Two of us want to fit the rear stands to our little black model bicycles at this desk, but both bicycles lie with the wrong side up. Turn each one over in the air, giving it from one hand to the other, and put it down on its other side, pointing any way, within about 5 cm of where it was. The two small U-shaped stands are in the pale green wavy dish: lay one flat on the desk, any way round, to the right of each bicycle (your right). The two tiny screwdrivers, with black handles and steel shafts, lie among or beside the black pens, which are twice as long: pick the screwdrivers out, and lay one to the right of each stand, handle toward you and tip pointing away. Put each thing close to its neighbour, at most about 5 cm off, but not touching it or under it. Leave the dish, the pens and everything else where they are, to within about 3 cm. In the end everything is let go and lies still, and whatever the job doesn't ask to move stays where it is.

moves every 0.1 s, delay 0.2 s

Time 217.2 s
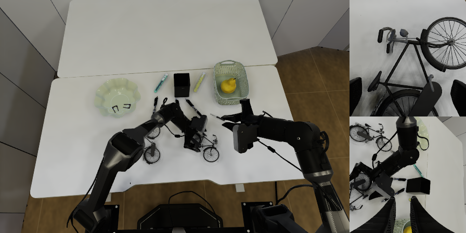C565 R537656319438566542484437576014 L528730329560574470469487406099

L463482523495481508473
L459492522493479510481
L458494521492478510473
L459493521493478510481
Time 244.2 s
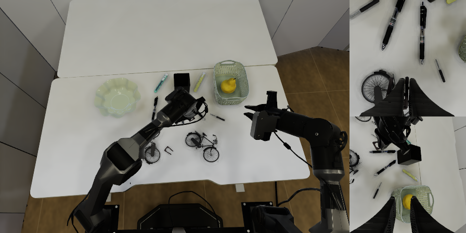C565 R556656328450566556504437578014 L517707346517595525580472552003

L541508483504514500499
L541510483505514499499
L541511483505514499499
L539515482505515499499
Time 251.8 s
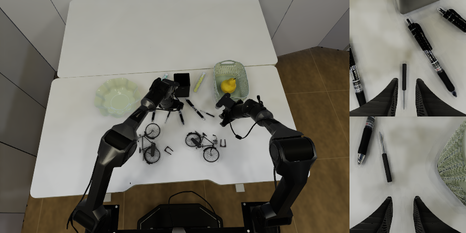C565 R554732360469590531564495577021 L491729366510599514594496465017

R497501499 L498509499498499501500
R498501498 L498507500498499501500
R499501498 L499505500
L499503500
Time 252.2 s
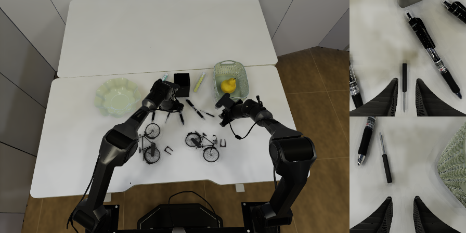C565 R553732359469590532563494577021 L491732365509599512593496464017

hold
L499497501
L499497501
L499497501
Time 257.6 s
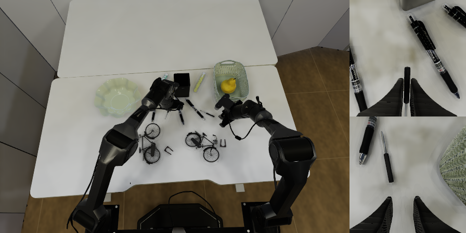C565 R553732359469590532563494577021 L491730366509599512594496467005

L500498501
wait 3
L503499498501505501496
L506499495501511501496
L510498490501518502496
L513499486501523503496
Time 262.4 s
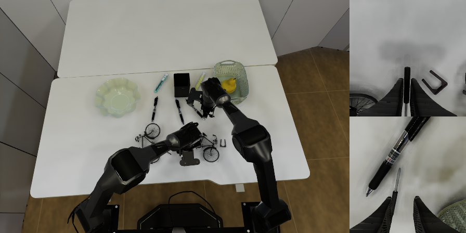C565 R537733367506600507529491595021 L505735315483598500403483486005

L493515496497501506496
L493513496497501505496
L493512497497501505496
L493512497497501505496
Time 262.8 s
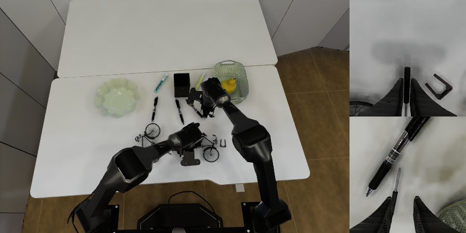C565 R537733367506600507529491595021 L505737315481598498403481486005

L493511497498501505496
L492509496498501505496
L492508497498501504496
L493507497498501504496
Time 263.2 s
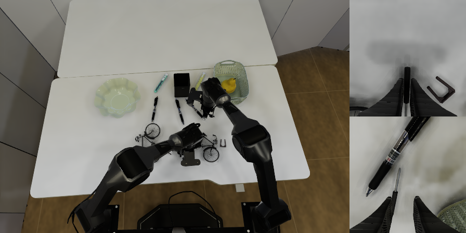C565 R537733367506600507529491595021 L505738315481598498403480486005

L493507496498501504496
L492507497498501504496
L493506497498501504496
L494505497498501503496
L496503498
L498501499
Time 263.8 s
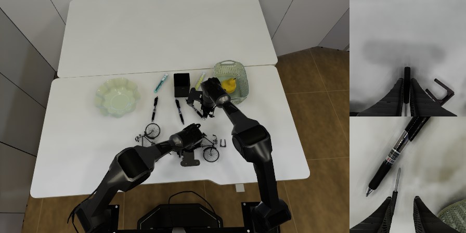C565 R537733367506600507529491595021 L503740314478597497403478487005

hold
hold
R501506497498500499500 L499501500500500500514
R503513494496500498500 L499501500500500500508
R503517493495500498500 L499495500501500499500
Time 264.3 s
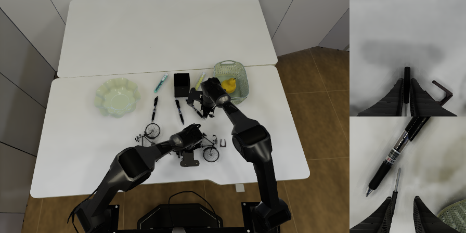C565 R537733367506600507529492595021 L503740314477597496403477488011

R503518493495500498500 L501489500502500498500
R503515494496500498500 L501475501504500494500
R502512494497501498500 L503461502507500491500
R502508495 L505464503507500491500
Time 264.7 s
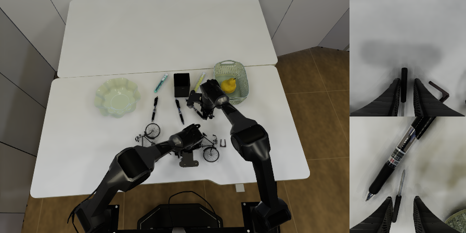C565 R538738365508600503529495596021 L502737313478597497403478488013

R502507496498500499500 L502463500507500492500
R501507497 L497462496507500492500
R501506498 L498468495506500494500
R501504499 L498465494506500493527
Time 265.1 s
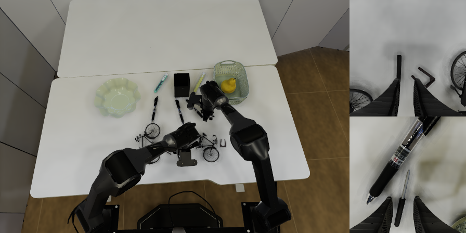C565 R538740365509600501529496596021 L500727313483599502402484487013

R501504498 L496464493506500492527
R501504497 L496468493505500493515
R501504498 L500479497504499495500
R501504498 L503490499503499497500
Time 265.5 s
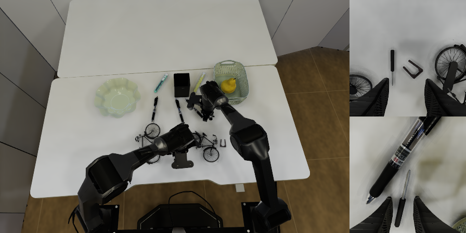C565 R538740365509600501529496596021 L498716311489599507401490487039

R501504498 L504495499
R500504498 L504495500
R500504498 L504495500
R501503498 L504495500
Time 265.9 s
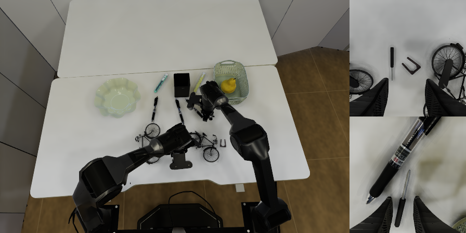C565 R538740365509600501529496596021 L498715310489599508401490486039

R501503498498501500479 L503496500
R501503498498501500479 L503497500
R500502499499500500491 L502498501
R499502500500500500495
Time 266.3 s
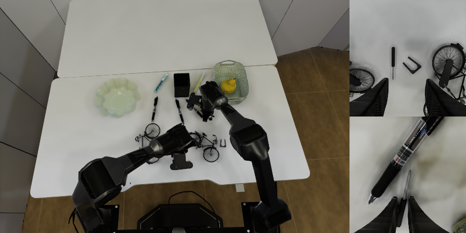C565 R538740364510600501529497596006 L498714310490599509401492486039

R499502501500500500495
R499502500500500500495
R499498501
R499494503501500501495
R498486505503500502495
R497480507505500502495
R497479507505500502495
R497475507506500503495
R496471508507500503495
R496470509507500503495
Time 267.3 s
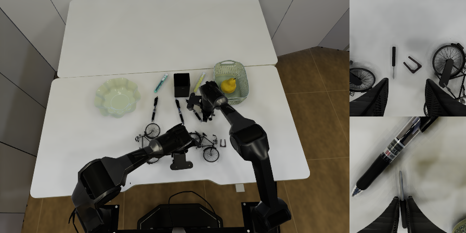C565 R538739364510600500529497596006 L499714310490599509401492486039

R496471509507500503495
R496473509507500503495
R496473509506500503495
R496473509506500503495
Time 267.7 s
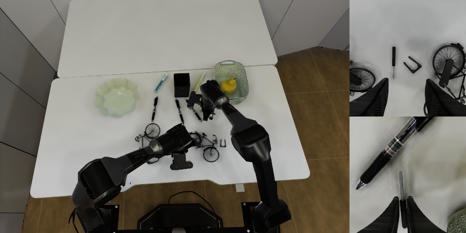C565 R538736364509600503529495596006 L499714310490599509401492486039

R496474509506500503495
R496475509506500503495
R496476509506500503495
R496478509506500503495
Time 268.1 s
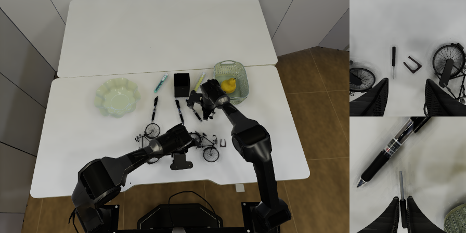C565 R538734365508600504529494596006 L499714310490599509401492486039

R496478508506500502495
R497479508505500502495
R497479507505500502495
R497483506504500502495
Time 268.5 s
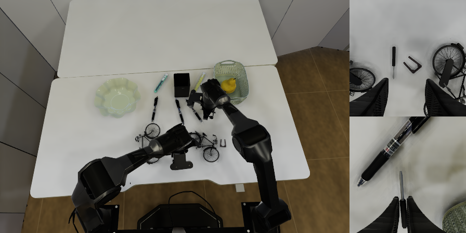C565 R537733365508600505529493596006 L499714310490599509401492486039

R498489505503500501495
R499495503
hold
hold
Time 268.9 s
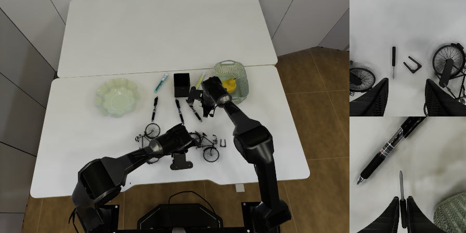C565 R537729367506599509529490595006 L499714310490599509401492486039

hold
R504499493499506500495
R507497486499511500495
R512497477498518500495
R516497471497522500495
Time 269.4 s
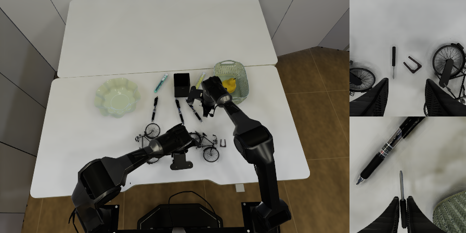C565 R537728365506599508533490594006 L499714310490599509401492486039

R518499470497525500495
R520501470498526500495
R521503470498526500495
R522504471498526500495
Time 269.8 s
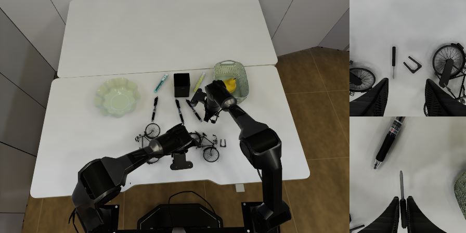C565 R542726355508600503555493583006 L499714310490599509401492486039

R523505471498526500495
R523506470498527501495
R522506470498527501495
R521507470497527501495
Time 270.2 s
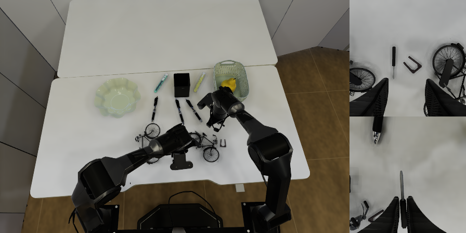C565 R549726346510600499576493565006 L499714310490599509401492486039

R519508470497527502495
R519509470497527502495
R518511471498527502495
R517513472498527501495
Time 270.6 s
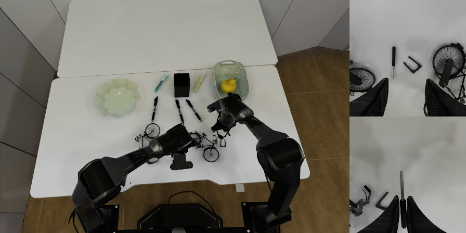C565 R556727336508599494591495541006 L499714310490599509401492486039

R515516475499527501495
R512517478499526501495
R508514486499519501495
R504515492499511501495
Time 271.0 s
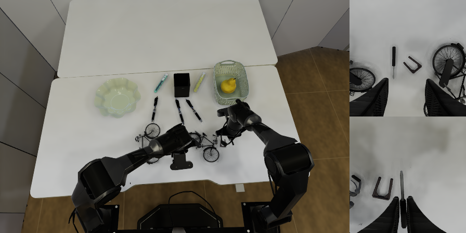C565 R561731328506599492599495514006 L499714310490599509401492486039

R502516496499506501495
R502517496499503501495
R502516495
R502516494
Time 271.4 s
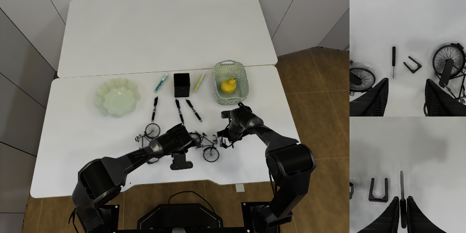C565 R562733328505600493600496506006 L499714310490599509401492486039

R502516494
R502516494
R502514494
R502513495
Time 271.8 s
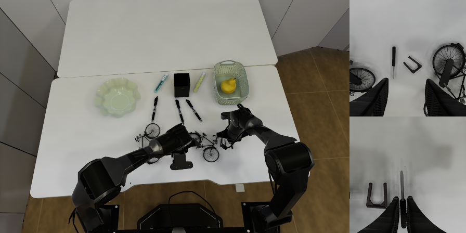C565 R562736328504600493600496505006 L499714310490599509401492486039

R502513495
R502512494
R502510494498502500495
R502508494498502500495
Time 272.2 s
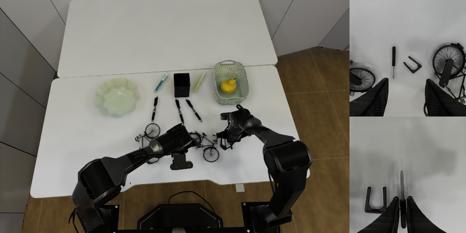C565 R562738328504600493600496506006 L499714310490599509401492486039

R503507494498502500495
R502507494497502500495
R502507494497502500495
R502506495
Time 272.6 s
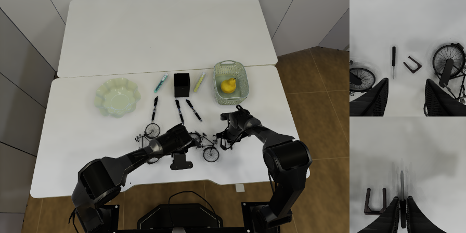C565 R562739327504600492600496505006 L499714310490599509401492486039

R502504496
R501502498
hold
hold
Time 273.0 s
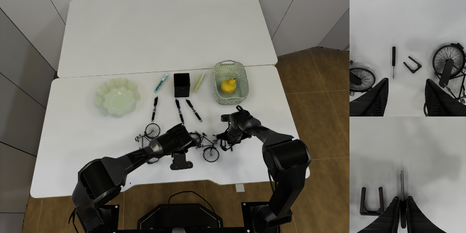C565 R562740326504599491600496504006 L499714310490599509401492486039

hold
R500500500500500500514
R500500500500500500507
hold
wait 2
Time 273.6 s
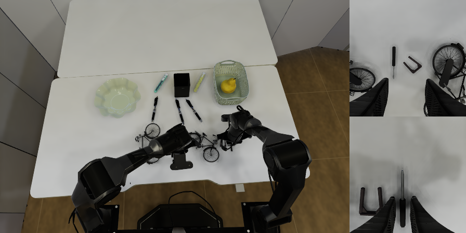C565 R562740326504599491600496503013 L499714310490599509401492486039

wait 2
R500494500
R499488500
R499473500
R499457501
R500448497
R502446491
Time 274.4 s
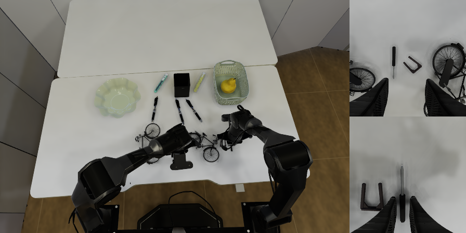C565 R563735326504599490600496503012 L499714310490599509401492486039

R503448485501499500527
R503448483501499500527
R501463488501499500516
R500478494
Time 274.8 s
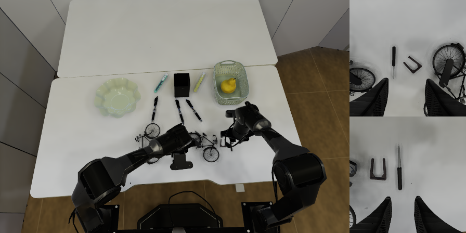C565 R564719322504599491600496502037 L499714310490599509401492486039

R499489499
R499492501
R499492502
R499494501
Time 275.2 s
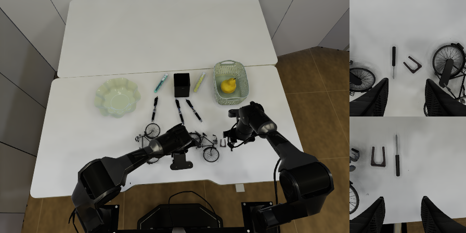C565 R564715321505599491600496502039 L499714310490599509401492486039

R499496501
hold
hold
hold
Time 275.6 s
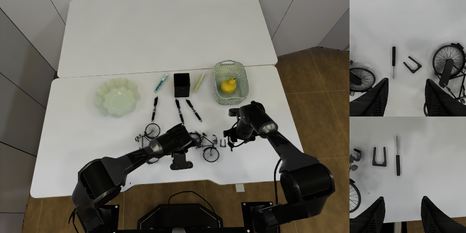C565 R564714321504600492600496502039 L499714310490599509401492486039

hold
hold
hold
hold
